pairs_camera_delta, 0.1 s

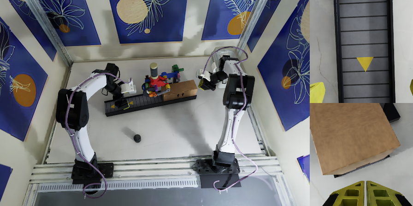R 270 -98 1076, -59 34 73, 16 -84 52, 0. L -163 -25 1031, 41 41 82, 21 83 -52, 93. Camera 941, -3 -53 -85

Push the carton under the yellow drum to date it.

L: position x=+0 y=+0 z=+0 rotation rx=+0.0 ry=+0.1 rz=+0.0 grip=+1
